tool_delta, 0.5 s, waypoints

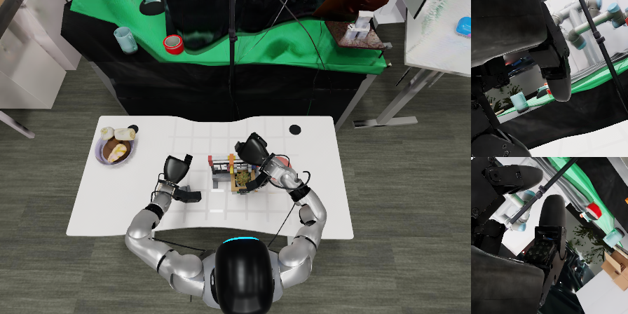R 37 802 418, 3 67 74, -95 -22 24, 16, tips -8 75 126, 2 100 124, -44 50 62. L -221 906 383, -8 84 53, -65 36 -67, 54, tips -17 -54 127, -18 -119 126, -52 -47 58. Camera 1077, -2 91 42, 100 2 0

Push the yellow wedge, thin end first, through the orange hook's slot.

R478446533516504512507t500500500i500499500 L475448478495494482515t499504500i499496500
